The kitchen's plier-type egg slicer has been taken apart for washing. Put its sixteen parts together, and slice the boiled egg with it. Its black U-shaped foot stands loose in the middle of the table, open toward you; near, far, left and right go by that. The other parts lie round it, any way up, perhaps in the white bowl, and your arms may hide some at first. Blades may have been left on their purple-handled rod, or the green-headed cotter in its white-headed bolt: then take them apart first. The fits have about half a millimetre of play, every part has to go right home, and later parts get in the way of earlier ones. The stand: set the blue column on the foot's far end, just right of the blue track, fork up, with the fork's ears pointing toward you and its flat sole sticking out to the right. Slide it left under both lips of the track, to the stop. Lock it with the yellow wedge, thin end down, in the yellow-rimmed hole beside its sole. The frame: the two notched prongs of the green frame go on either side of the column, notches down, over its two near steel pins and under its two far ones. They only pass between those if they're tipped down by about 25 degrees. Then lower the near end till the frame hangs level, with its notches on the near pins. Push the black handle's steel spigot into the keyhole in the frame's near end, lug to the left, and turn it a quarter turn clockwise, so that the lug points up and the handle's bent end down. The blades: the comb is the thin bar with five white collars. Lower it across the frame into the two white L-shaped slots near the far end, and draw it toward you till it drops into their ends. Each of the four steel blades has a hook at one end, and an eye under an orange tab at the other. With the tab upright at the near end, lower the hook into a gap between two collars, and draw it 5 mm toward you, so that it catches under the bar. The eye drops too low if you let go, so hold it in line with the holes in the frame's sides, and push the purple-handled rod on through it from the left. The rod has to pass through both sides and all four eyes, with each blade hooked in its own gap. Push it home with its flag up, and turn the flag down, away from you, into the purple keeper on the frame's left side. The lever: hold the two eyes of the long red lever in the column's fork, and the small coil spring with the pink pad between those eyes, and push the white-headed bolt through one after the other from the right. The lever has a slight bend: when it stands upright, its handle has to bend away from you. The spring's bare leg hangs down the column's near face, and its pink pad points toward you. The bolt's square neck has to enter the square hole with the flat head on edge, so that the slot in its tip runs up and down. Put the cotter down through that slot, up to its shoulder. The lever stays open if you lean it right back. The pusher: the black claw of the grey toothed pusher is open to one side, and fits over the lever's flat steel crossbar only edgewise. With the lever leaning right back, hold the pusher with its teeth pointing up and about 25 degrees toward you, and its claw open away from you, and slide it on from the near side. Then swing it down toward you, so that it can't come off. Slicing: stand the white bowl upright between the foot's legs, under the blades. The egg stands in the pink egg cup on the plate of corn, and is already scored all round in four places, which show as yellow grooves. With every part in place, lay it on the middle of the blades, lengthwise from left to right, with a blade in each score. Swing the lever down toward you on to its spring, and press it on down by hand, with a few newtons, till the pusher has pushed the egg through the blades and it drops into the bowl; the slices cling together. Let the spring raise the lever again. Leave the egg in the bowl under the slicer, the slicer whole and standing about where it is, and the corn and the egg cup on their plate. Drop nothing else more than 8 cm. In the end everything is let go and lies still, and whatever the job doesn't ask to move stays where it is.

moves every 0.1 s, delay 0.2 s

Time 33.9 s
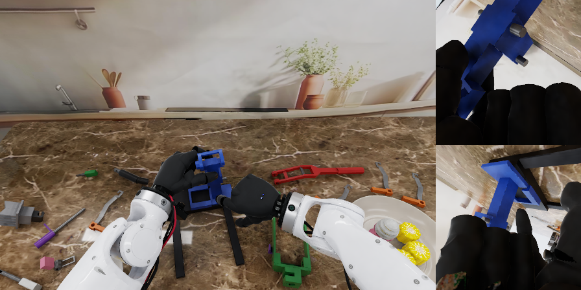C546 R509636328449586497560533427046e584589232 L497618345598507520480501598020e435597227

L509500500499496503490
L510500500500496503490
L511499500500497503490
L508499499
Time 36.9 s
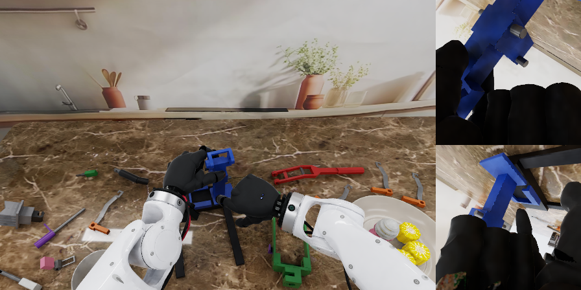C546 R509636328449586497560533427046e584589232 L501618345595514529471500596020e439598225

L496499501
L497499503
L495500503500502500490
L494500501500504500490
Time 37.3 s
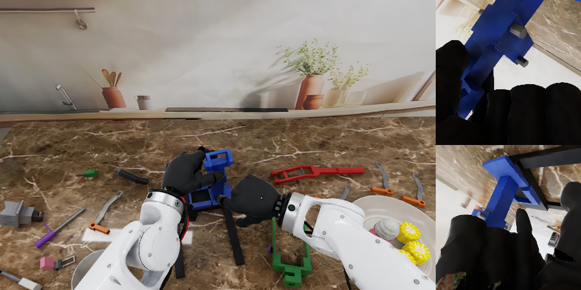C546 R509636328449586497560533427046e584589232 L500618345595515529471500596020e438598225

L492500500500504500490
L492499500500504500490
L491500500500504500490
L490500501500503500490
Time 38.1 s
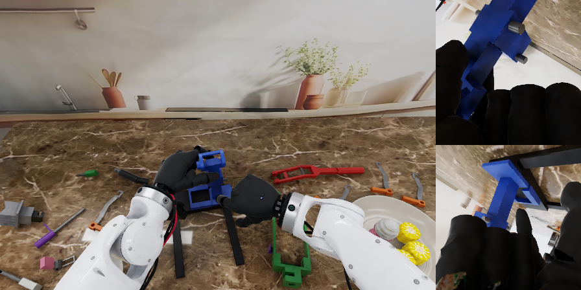C546 R509636328449586497560533427046e584589232 L497618344597514519480500598020e434597226

L497500501
L497500501
L497500501
L497500501
L498500501
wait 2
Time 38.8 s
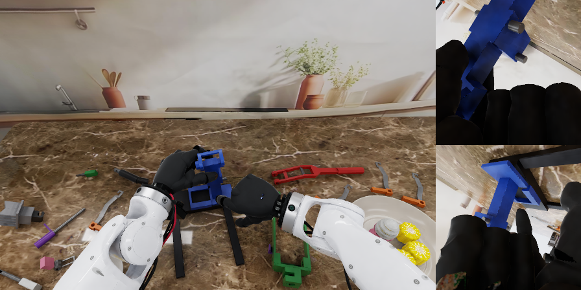C546 R509636328449586497560533427046e584589232 L497617345597514520480500598020e434597226

hold
L502500501500499501490
L504500501499497502490
L507500500499497503490
L510500498499498503490
L510499498500498502490
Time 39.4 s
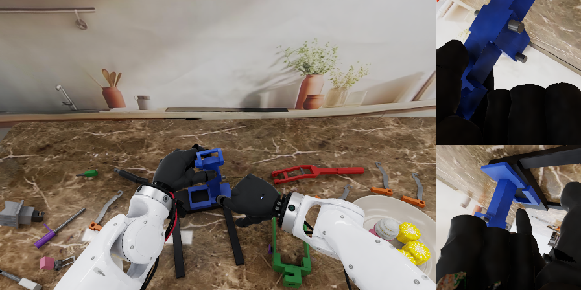C546 R509636328449586497560533427046e584589232 L497618346596517523476501597020e434598226

L510499498500498502490
L510499499499498502490
L511499499499498502490
L509499498
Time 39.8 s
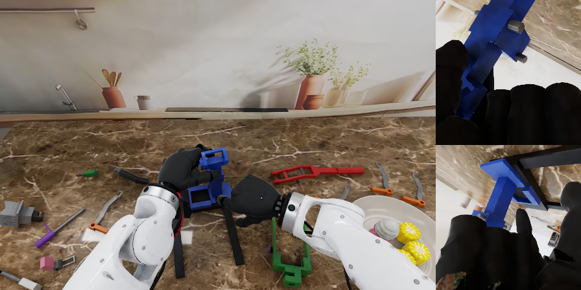C546 R509636328449586497560533427046e584589232 L499618346594521527472500596020e436598226

L506499498
L504499498
L504499498
L504499499
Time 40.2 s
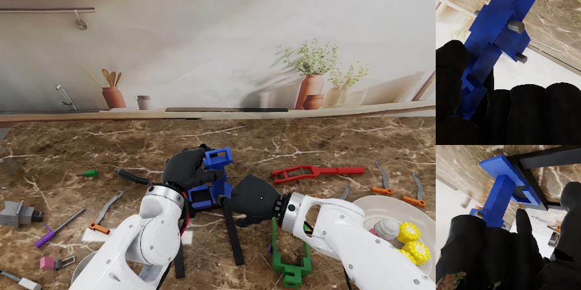C546 R509636328449586497560533427046e584589232 L500618346593522529471501596020e438598226

L504499499
L504499499
L503499499
L503499499
L503499499
L503499499
L502499499
L502499499
L502499499
L502499499
L502499499
L502499499
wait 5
L500501500
hold
L500503500
L500504500
L500504500
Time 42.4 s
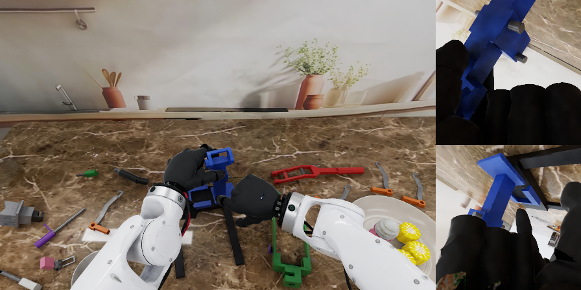C546 R509636328449586497560533427046e584589232 L501617346593522528471500596020e438598225

L499503500
L499502500
L499502500
L499503500
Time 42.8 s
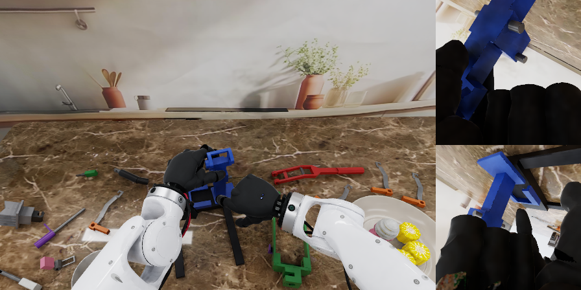C546 R509636328449586497560533427046e584589232 L501618346593522528471500596020e438598225

L499503500
L499502500
L499502500
L499503500
L499503500
L499502500
L499502500
L499503500
L499503500
L499502500
L499502500
L499503500
L499503500
L499502500
L499502500
L499503500
L499503500
L499502500
L499502500
L499503500
L499503500
L497502500500499500490
L495501500500498500490
L493501500
L492500500500498500490
L493500502
L496501504
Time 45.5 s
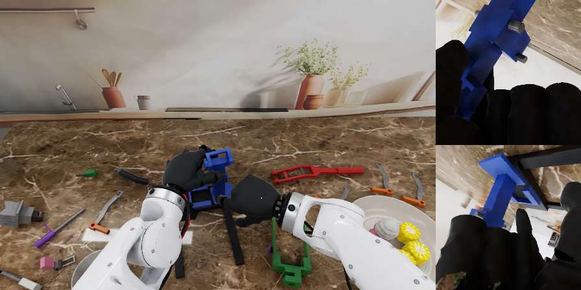C546 R509636328449586497560533427046e584589232 L500618345593521530470500595020e438598225

L495501503500502500490
L494501501499505500490
L492501500499505501490
L491500500500503501490
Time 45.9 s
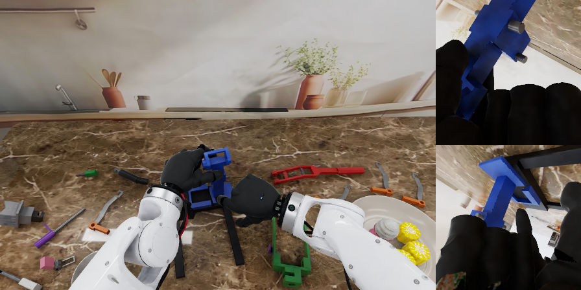C546 R509636328449586497560533427046e584589232 L499617345594521528472500596020e437598225

L492500499500503500490
L492501500500504500490
L500500500500500500490
L500500500500500500490
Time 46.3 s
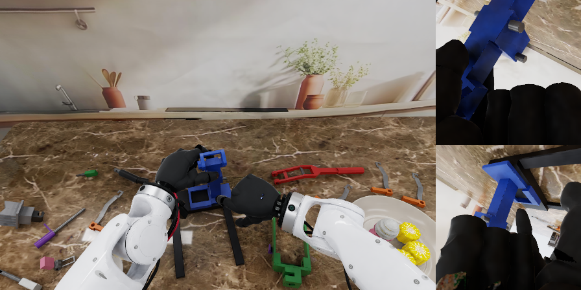C546 R509636328449586497560533427046e584589232 L497617345595521522478500598019e434598226

hold
L498501500
L498501501
L498501501
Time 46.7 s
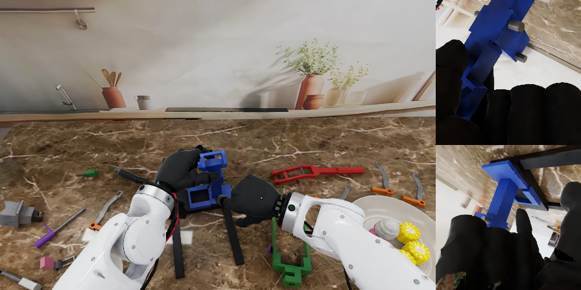C546 R509636328449586497560533427046e584589232 L498617344596521520479500598019e433598226

L500501503499497501490
L502501504498494502490
L506501504498493502490
L508500503499494502490
L505500501499497501490
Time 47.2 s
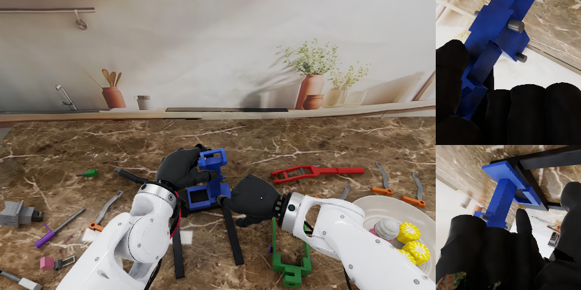C546 R509636328449586497560533427046e584589232 L498618346594523526473501596019e435598226

L503500499
hold
hold
L499500499
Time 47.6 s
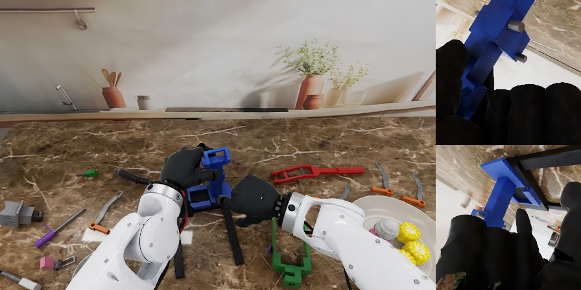C546 R509636328449586497560533427046e584589232 L499618346592525529470501595019e437598226

L497500499
L497500499
L498500500
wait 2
L498500501
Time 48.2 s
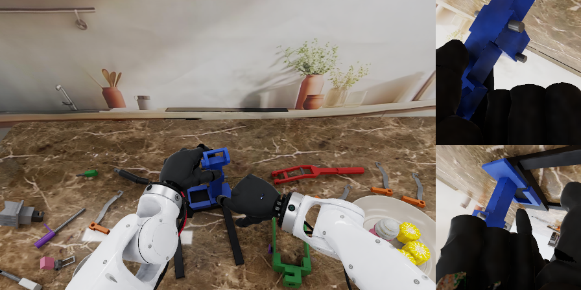C546 R509636328449586497560533427046e584589232 L499618346592525529470502595019e437598225

L496500502
L497500502
L498500502
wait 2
L498500500501502500490
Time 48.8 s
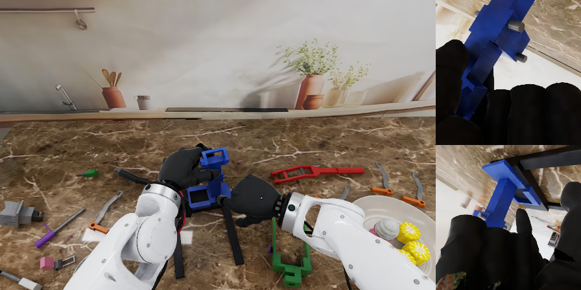C546 R509636328449586497560533427046e584589232 L498618346592525529470502595019e436598226

L498500500501504500490
L495501500500504500490
L494500499500504500490
L492500499
L491500499500502501490
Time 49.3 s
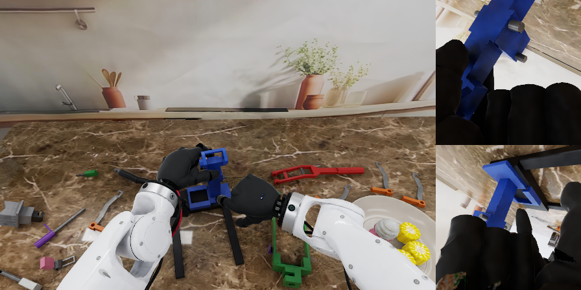C546 R509636328449586497560533427046e584589232 L498618346594524524475501597019e434598226

L494500499
L497500500
hold
hold
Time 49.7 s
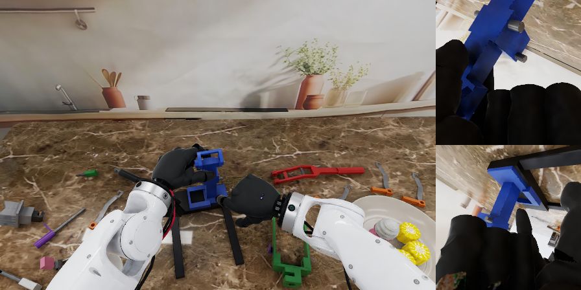C546 R509636328449586497560533427046e584589232 L496618345595525521478501597019e432597226

L496500500
L493500499
L492500499
L492500499
L492500499
L493500499
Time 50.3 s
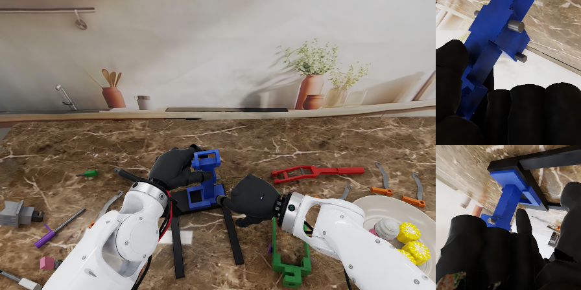C546 R509636328449586497560533427046e584589232 L494618345595525521478501597019e431597226

L493500498
L492500498
L493500499
L494500499
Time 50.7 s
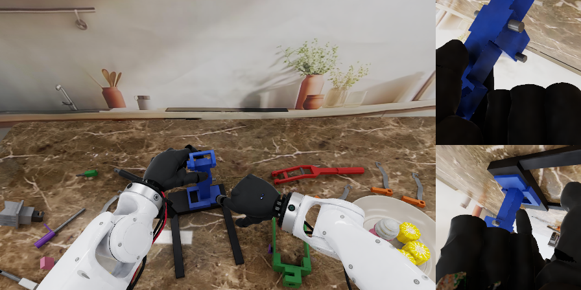C546 R509636328449586497560533427046e584589232 L491618344594525522478501597019e429597225

L493500498
L493500498
L494500499
L494500499
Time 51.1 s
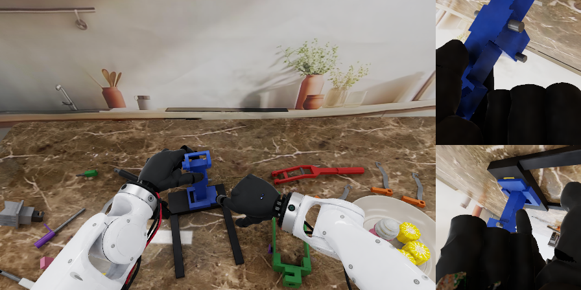C546 R509636328449586497560533427046e584589232 L488618344594525522478501597019e428597224

L494500499
L494500499
L497500499
L498500499
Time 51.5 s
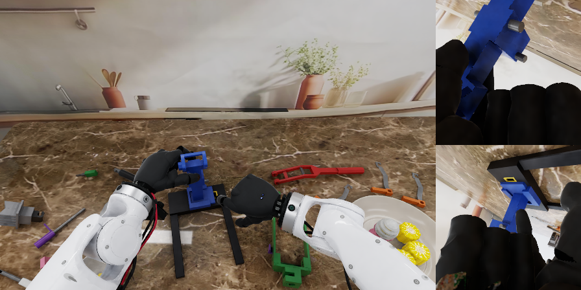C546 R509636328449586497560533427046e584589232 L486618344594525521478501597019e427597223

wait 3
L499500500500499500514
L499500500500499500511
L500500500500500500509
hold
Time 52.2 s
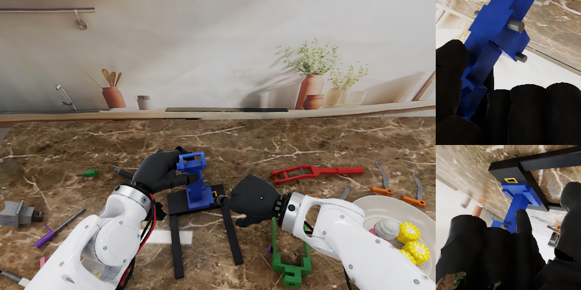C546 R509636328449586497560533427046e584589232 L486618343594525522477501597022e426597223

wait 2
L495503498500500500510
L490505496500500500510
L484503495500500500506
L484499496
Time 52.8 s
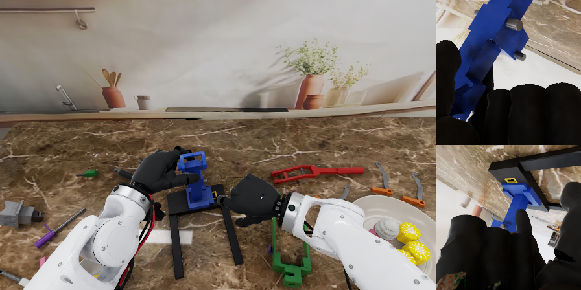C546 R509636328449586497560533427046e584589232 L484618343594525522477501597030e426597222

L486497497
L490497497
L492498497
L492498498
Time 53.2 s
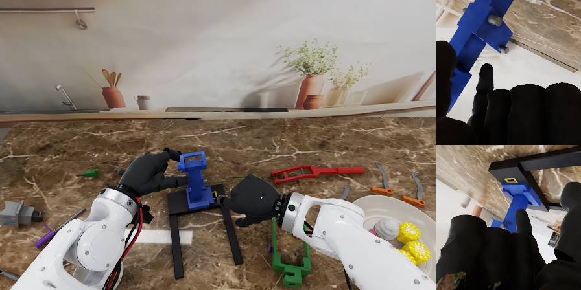C546 R509636328449586497560533427046e584589232 L479618342594525522477501597033e423597220

L493498498
L493498498
L493499498
L495500499
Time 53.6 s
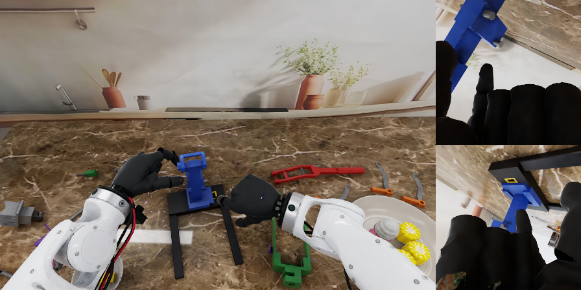C546 R509636328449586497560533427046e584589232 L476617341594525522477501597033e421596219

hold
hold
hold
L491503488499501506500
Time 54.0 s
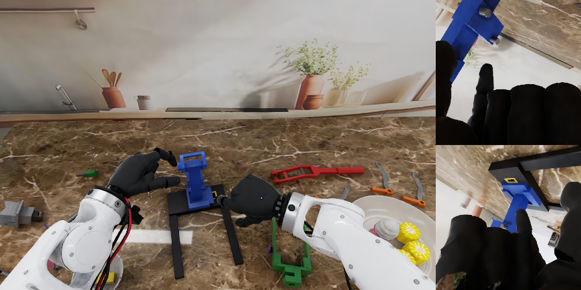C546 R509636328449586497560533427046e584589232 L474616341594525522477501597033e419596218

L482506477499503512500
L481505478499503511500
L482505478499503510500
L479506475499503512500
L482506478498502511500
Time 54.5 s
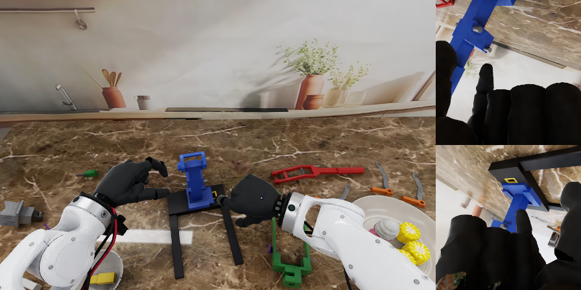C546 R509636328449586497560533427046e584589232 L468618333591537518481499598033e412593213

L482506478498502511500
L480506475499503512500
L482506479499503510500
L482506478499503510496
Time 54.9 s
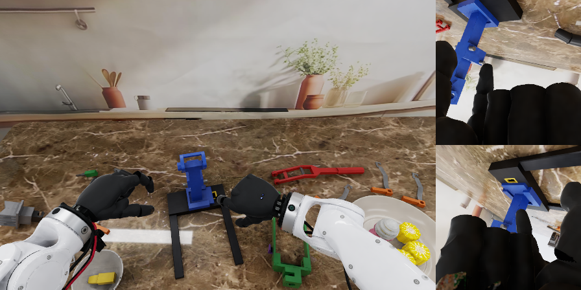C546 R509636328449586497560533427046e584589232 L460621324584552514485499599033e404589206

L479507475498503513500
L482506478498503511500
L483505478499503510500
L479507475499503512500
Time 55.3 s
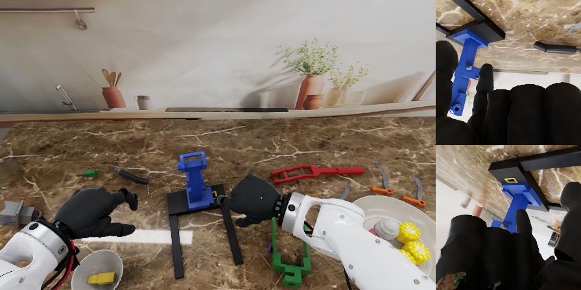C546 R509636328449586497560533427046e584589232 L452624315575565509489499599032e396582200

L482506478499502511500
L483505479499503511500
L482506477498503511500
L482506479498502510500
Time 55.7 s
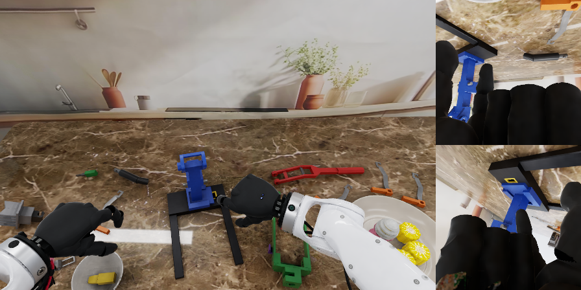C546 R509636328449586497560533427046e584589232 L445626306564576505494499600032e389575195

L490503488499502506500
L492503490499502505500
L491503490500501505500
L491503489500501505500
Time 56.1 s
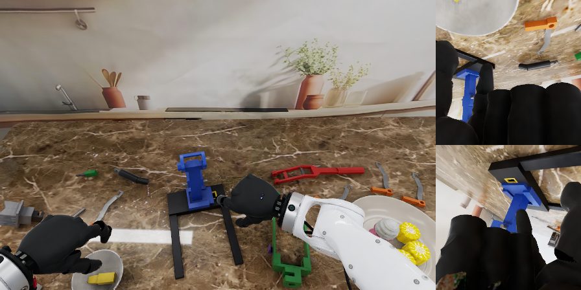C546 R509636328449586497560533427046e584589232 L439628299555584502497500600032e385568191

L493502491499501504500
L494502493499501503500
L495502495500501503500
L495501495500501503500
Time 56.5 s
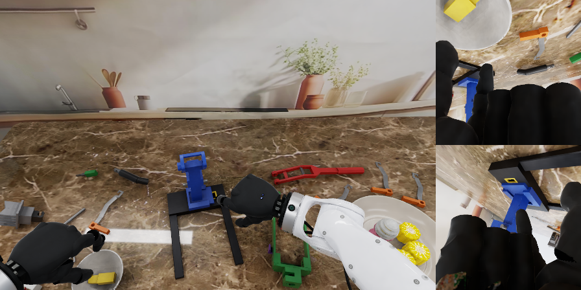C546 R509636328449586497560533427046e584589232 L436629295550587500499501600032e383565189

L495501495500500503500
L495501495500500503500
L497501496
hold
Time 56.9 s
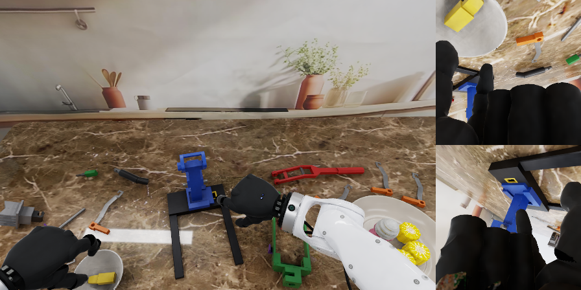C546 R509636328449586497560533427046e584589232 L434630293546589499500501600032e382563188

hold
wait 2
L502512500501499500500
L504523499501497500500
L504521497
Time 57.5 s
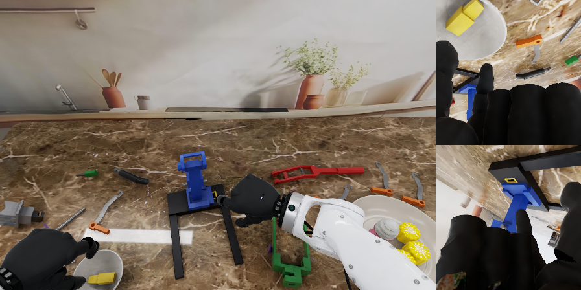C546 R509636328449586497560533427046e584589232 L433630293545589500500500600032e382562188

L504517498
L503517500500498500500
L503518498
L503514499
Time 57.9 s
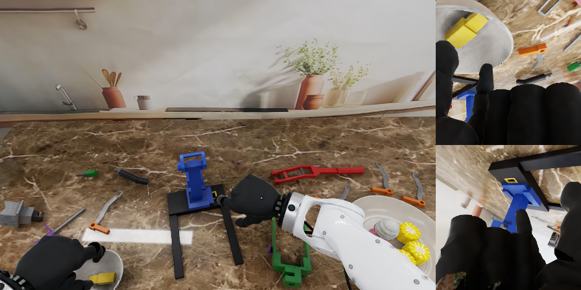C546 R509636328449586497560533427046e584589232 L435637292545589502497500600032e385566188

L502511500
L502510500
L502509499
L502509499
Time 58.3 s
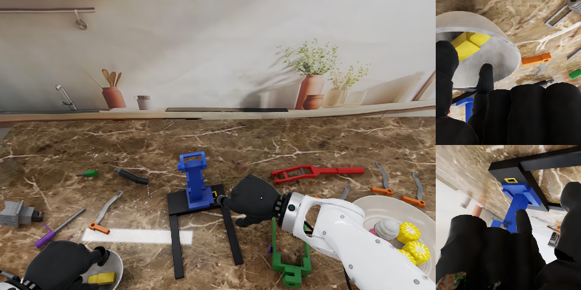C546 R509636328449586497560533427046e584589232 L435642292545589502496500600032e387569188

L502509499
L502508499
L502505499
L501502499
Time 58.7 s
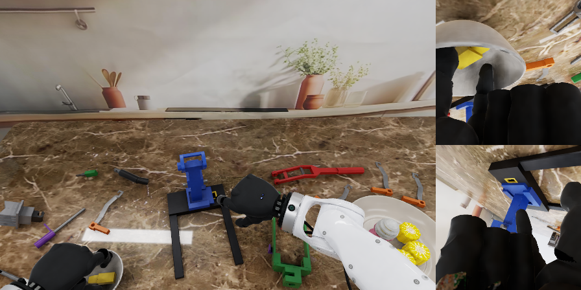C546 R509636328449586497560533427046e584589232 L436645292545589502496500600032e388571189

hold
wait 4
L501503500
L501505500
L501506500
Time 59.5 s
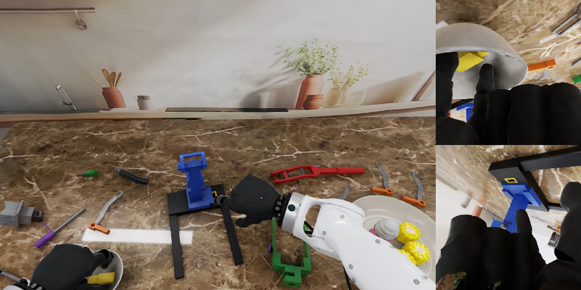C546 R509636328449586497560533427046e584589232 L436646292545589502496500600032e388571189

L500500500
L500500500500500500500
hold
hold
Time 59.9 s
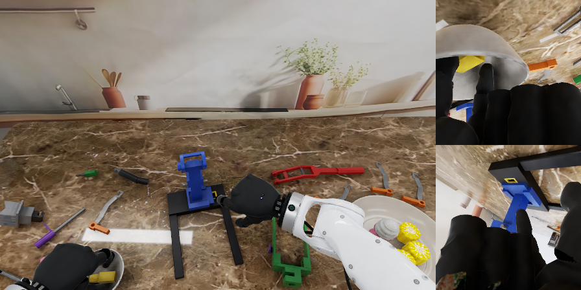C546 R509636328449586497560533427046e584589232 L436646293545589502496499600031e389572189

hold
hold
L502501499499500500493
L503502499499499501493
L503503500
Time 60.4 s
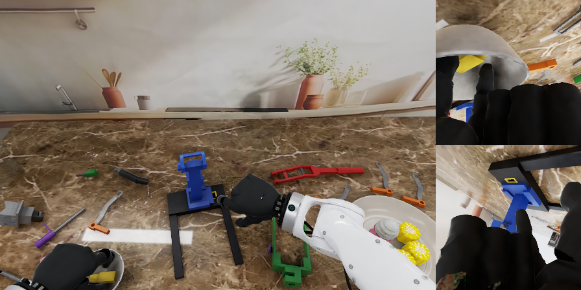C546 R509636328449586497560533427046e584589232 L436646293545589502496499600029e389572189

L503502500
L501503500
L500504500
L500503500
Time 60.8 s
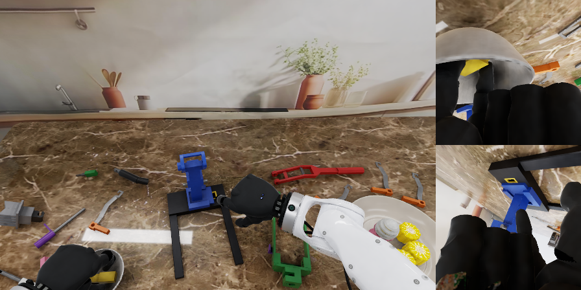C546 R509636328449586497560533427046e584589232 L437647293545589502495500600024e390573189

hold
hold
hold
L500501499499500500478
L501501499499500500478
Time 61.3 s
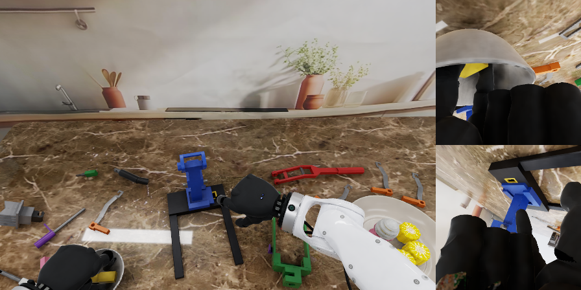C546 R509636328449586497560533427046e584589232 L437648293545589503495500600024e390573189

L502500500500500500486
L501500500500500500486
L501500500500500500486
hold
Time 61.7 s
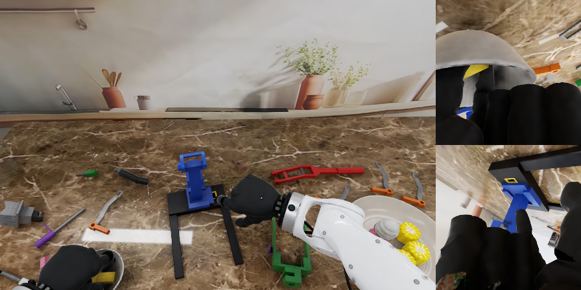C546 R509636328449586497560533427046e584589232 L437648293544590502495500600018e390573189

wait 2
L500485500
L498471500
L502461502501504500490
L508461502501508500490
L520471502502514501490
